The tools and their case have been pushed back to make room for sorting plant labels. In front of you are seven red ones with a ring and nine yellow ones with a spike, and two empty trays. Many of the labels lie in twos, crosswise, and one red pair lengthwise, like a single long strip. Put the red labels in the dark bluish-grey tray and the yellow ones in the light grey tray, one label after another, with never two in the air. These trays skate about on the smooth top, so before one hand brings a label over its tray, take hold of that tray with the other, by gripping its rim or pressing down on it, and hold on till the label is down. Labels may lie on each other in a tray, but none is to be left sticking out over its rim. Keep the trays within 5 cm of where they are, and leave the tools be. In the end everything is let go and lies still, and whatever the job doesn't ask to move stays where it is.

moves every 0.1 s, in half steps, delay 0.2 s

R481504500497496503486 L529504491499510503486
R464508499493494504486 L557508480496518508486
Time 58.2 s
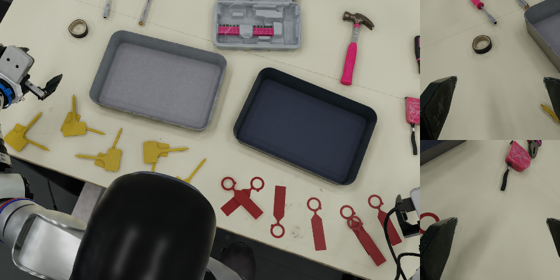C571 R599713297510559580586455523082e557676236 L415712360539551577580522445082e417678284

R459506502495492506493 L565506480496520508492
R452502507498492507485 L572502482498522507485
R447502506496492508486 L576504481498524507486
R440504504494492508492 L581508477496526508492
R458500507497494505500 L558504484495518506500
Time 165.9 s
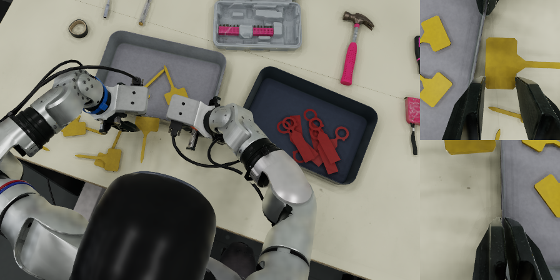C571 R484727332440577523523489597003e528673284 L464716330549587498497500400027e419668294

L514474567496466501490
L510484560496472501490
L506512559497470503490
L504534561499468504490
L505560551499466504490
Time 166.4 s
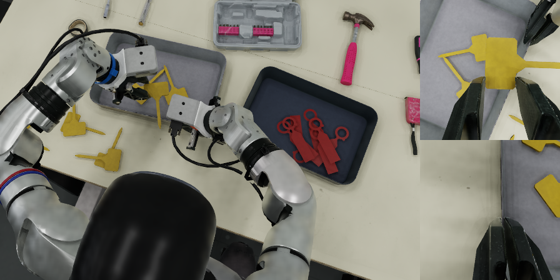C571 R484727332440577523523489597003e528673284 L469708343550586508518498402027e426666302

L497572537500466506490
L494570523502472506490
L495558516503478503490
L495548510503486503490
L500540506503490503490
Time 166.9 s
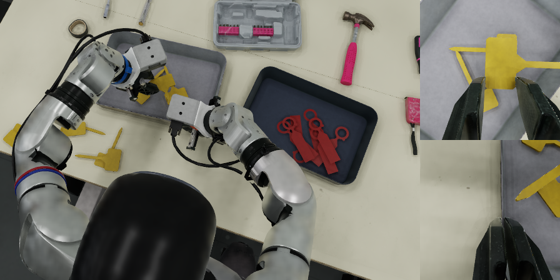C571 R484727332440577523523489597003e528673284 L471721351546587518541497409027e434671304

L499532504503494503490
L501526502501496504490
L501522502501498504490
L503522501501498502490
L501520502503498501490
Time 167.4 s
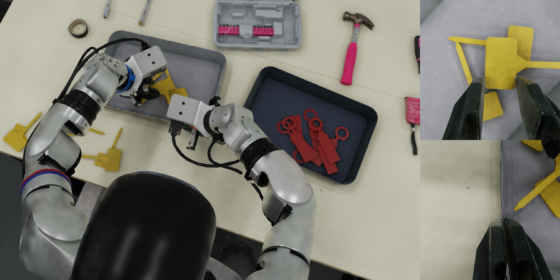C571 R484727332440577523523489597003e528673284 L470728352544587522548497412027e437675303

L500520500
L502518499501498504490
L504512501501500504514
L504508499501502504514
L502502499501502504511
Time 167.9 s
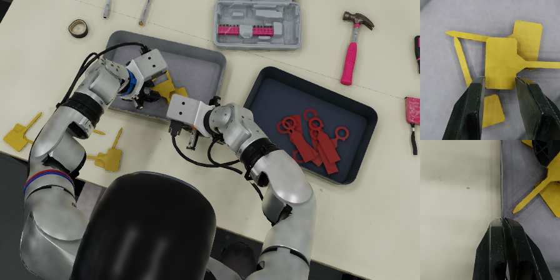C571 R484727332440577523523489597003e528673284 L470732352544587523551497414028e438676302

L504500501
L504502499
hold
hold
hold
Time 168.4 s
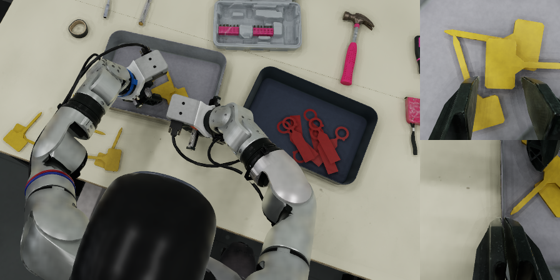C571 R484727332440577523523489597003e528673284 L470732352543587523551498414040e439676302

hold
hold
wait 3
L491470492500508500500
L482442483500514500500
L467432460499524498500
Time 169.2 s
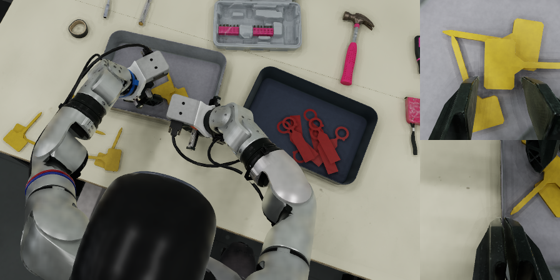C571 R484727332440577523523489597003e528673284 L470732352542588523550499413040e437676302

L456440440497530497500
L453456435496534495486
L458466440498532494486
L463478447500528494492
L459486448502526493495
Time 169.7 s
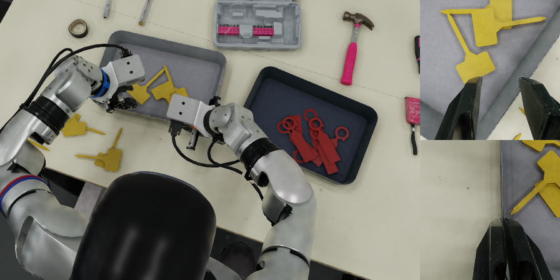C571 R484727332440577523523489597003e528673284 L459721343544589515533499406031e423671297

L455494449502528493500
L451496450503528495500
L452502452503528495500
L450508453503526495500
L453512458503524495500
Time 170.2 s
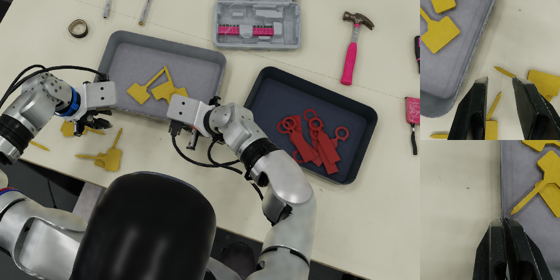C571 R484727332440577523523489597003e528673284 L449721331547588505514498401023e413667288

L466504477503516497500
L470508484503512497500
L467514483502510499500
L466518479501510502500
L474514483501508502500
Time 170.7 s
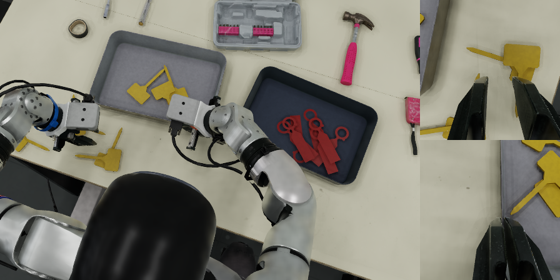C571 R484727332440577523523489597003e528673284 L442723323550586497497498400023e410665283

L476512484500506500500
L478512484
L479512486498504501500
L479512488
L479512486499504503500
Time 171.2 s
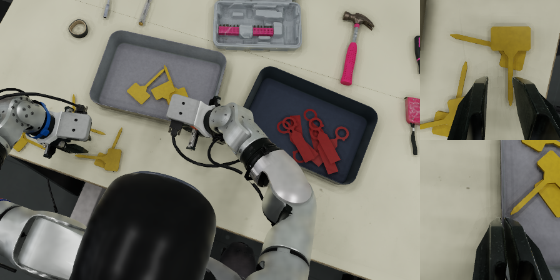C571 R484727332440577523523489597003e528673284 L437727319549587494489500401023e409666281

L481510487
L484508490
L487504493
L490504495
L490502495
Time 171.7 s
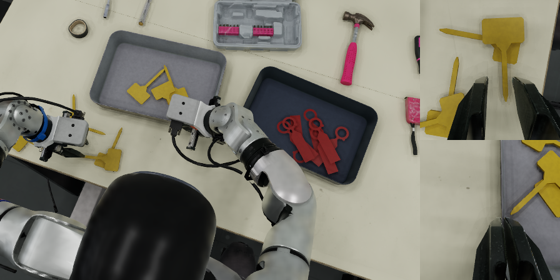C571 R484727332440577523523489597003e528673284 L435728317549587492485500401023e409666281

L490502495
L492500496
L494498502
L497498503
hold
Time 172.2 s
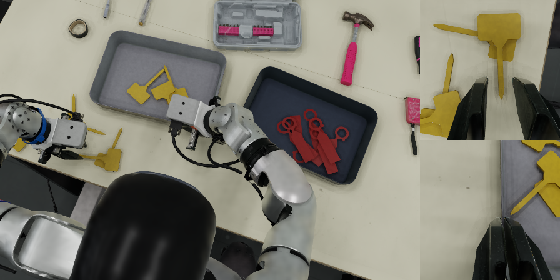C571 R484727332440577523523489597003e528673284 L434729316548587492486498401023e409666280

hold
hold
L503520497500498500500
L505542494500494500500
L502546493
L498536492
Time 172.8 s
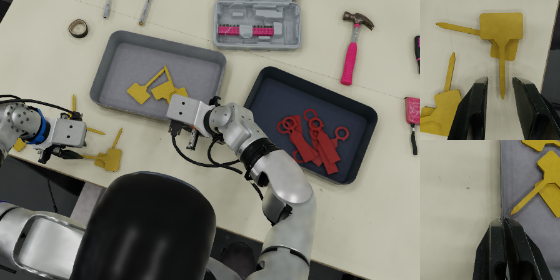C571 R484727332440577523523489597003e528673284 L435730317549587493488499401023e409667280

L498520494499502503477
L500512494498502501477
L500506494498502501490
L501506496
L503506495
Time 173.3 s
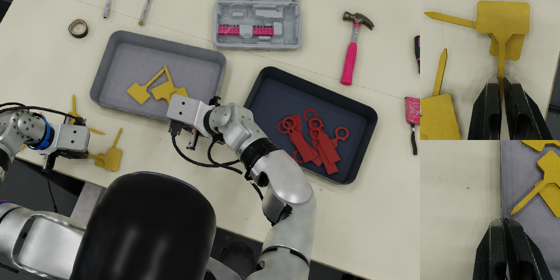C571 R484727332440577523523489597003e528673284 L435735316549587494489499401005e411670281

L501506496
L500490494
L501474496
L508450504
L515432521
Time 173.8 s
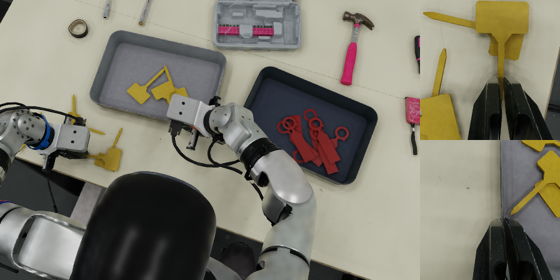C571 R484727332440577523523489597003e528673284 L434734316548587493488499401004e411670281

L514450517
L509476510
L506490506
L502492506
L502494506
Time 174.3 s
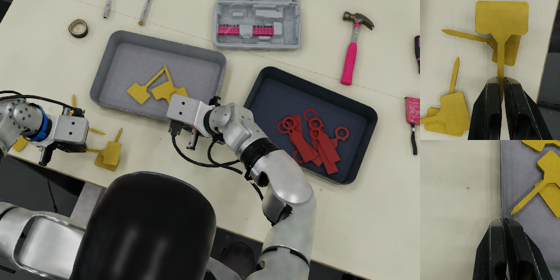C571 R484727332440577523523489597003e528673284 L436726317548587492488498401004e409665281

L500494506
L499496504
L499496503
hold
hold
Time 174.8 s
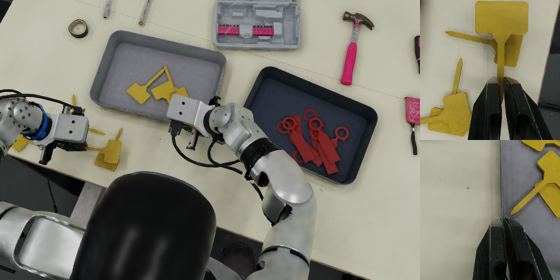C571 R484727332440577523523489597003e528673284 L436726318549587493489499401004e409664281

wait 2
L505492517500484500496
L513484536500468500496
L519478548500458500496
L518478553500456500496
L517480553500454500496
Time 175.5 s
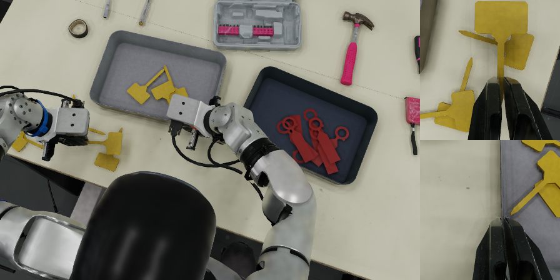C571 R484727332440577523523489597003e528673284 L437724322549587499500499400004e409664281

L518484553500452500496
L520488552499454498496
L520492552498454501496
L518496553498454501496
L516502552498454501496
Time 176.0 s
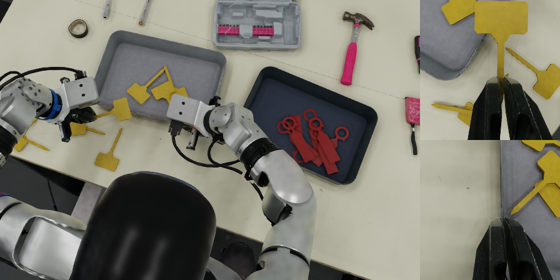C571 R484727332440577523523489597003e528673284 L442720334547587516534499406004e411665285

L515508550498454501496
L512512553499452503496
L512518551499452503496
L511522549499454503496
L507532542499454503496
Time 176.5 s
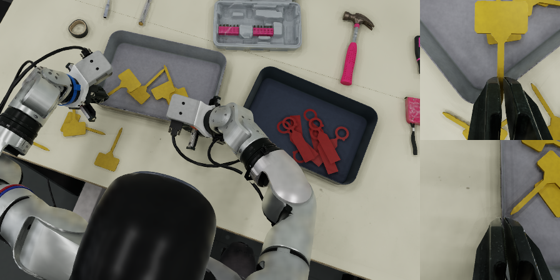C571 R484727332440577523523489597003e528673284 L446720346539587531564498423004e418670292

L504534534501458502496
L501526525501470504496
L502520520503482503496
L503518516503488503496
L506518513503492501496
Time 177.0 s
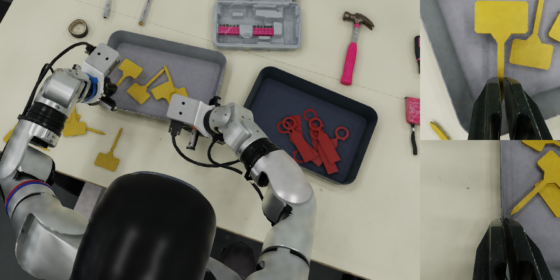C571 R484727332440577523523489597003e528673284 L448728353527588539584497446004e426676296

L507512515504494501496
L509510514505496503496
L509510514505496503496
L509510514505496503496
L509508514505496503496
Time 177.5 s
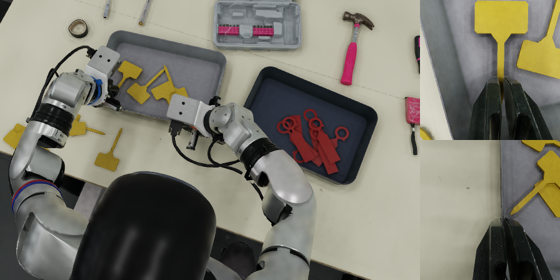C571 R484727332440577523523489597003e528673284 L448732353524588540588497454004e429678296

L510502512505500503514
L509498510505502503514
L508498506503504501510
L508498504
L508498504
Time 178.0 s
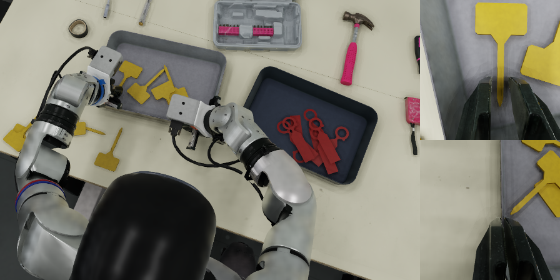C571 R484727332440577523523489597003e528673284 L448734355523588542590497457016e431679297

L508498504
L507498502
L507498502
L507498502
L503498501
